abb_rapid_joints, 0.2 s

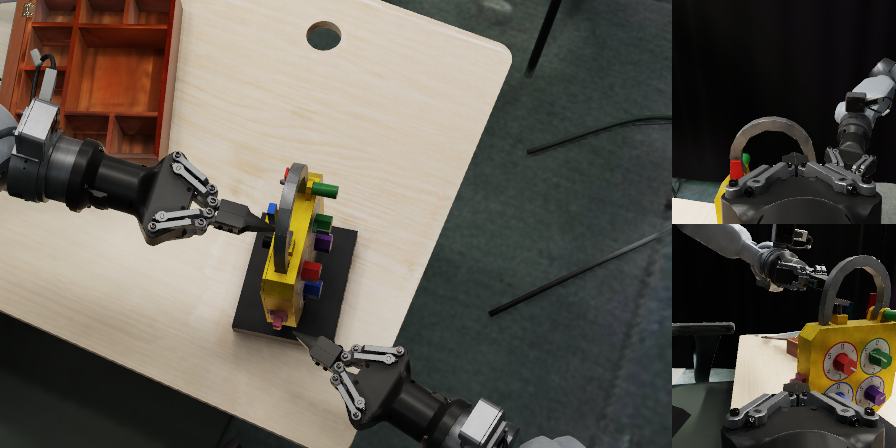R joints -38 52 -39 104 30 3 -20, 320 169 121, 20 97 -16, 98 -19 3, 0. L joints 47 -8 13 -91 -69 -24 64, 383 225 222, 18 -97 -19, -98 -19 3, 0. Camera 108 33 1015, 35 15 -92, 40 -92 0
T_ROB_R: MoveAbsJ [-38.5,52.4,-39.3,104.2,30.3,2.9,-19.6], vmax, fine, tool0;
T_ROB_R: g_MoveTo 0.0;
T_ROB_L: MoveAbsJ [46.8,-8.0,13.2,-91.2,-68.6,-23.9,64.1], vmax, fine, tool0;
T_ROB_L: g_MoveTo 0.0;

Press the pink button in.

T_ROB_R: MoveAbsJ [-39.5,52.7,-39.7,104.4,29.5,3.4,-18.4], vmax, fine, tool0;
T_ROB_L: MoveAbsJ [46.5,-8.6,13.1,-91.6,-68.3,-23.4,63.8], vmax, fine, tool0;
